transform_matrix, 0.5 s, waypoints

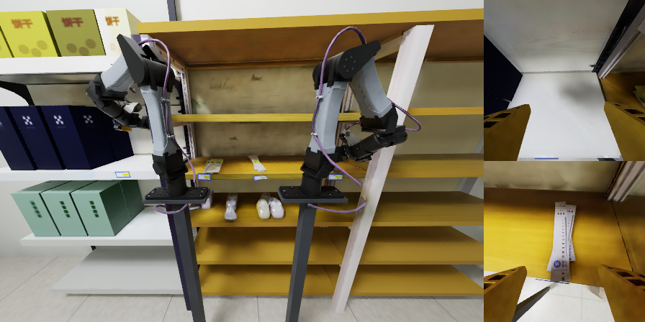R 188 -447 62, 77 11 -62, 13 -99 -1, 93. L 272 510 209, 83 0 -56, 1 -100 1, 93. Camera -445 -4 264, 95 2 -31, 1 -100 -2
right matrix: 0.619 0.132 0.774 0.188 0.078 -0.991 0.107 -0.447 0.782 -0.006 -0.624 0.062; gripper: 0.093
left matrix: 0.558 0.010 0.829 0.272 0.015 -1.000 0.002 0.510 0.829 0.011 -0.559 0.209; gripper: 0.093

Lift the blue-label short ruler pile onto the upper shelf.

right matrix: 0.600 0.088 0.795 0.212 0.046 -0.996 0.076 -0.443 0.799 -0.009 -0.601 0.054
left matrix: 0.558 0.010 0.830 0.272 0.015 -1.000 0.002 0.510 0.829 0.011 -0.558 0.209
